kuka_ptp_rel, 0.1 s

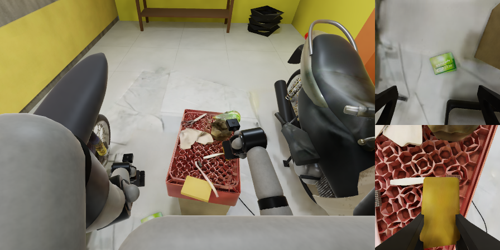R joints 15 -1 -12 -118 -19 76 -13, 506 -111 723, 47 10 -88, 18 -98 -1, 29. L joints -11 2 23 -41 -17 29 -15, 476 319 526, 34 4 -94, 10 -99 -1, 89. Torso joints 608. Base. Camera 65 58 1333, 69 0 -72, 0 -100 0

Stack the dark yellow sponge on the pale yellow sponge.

R: PTP_REL {A1 -0.72, A2 3.33, A3 -1.96, A4 -0.95, A5 0.61, A6 0.00, A7 -2.08}
R: GRIP(25.4)
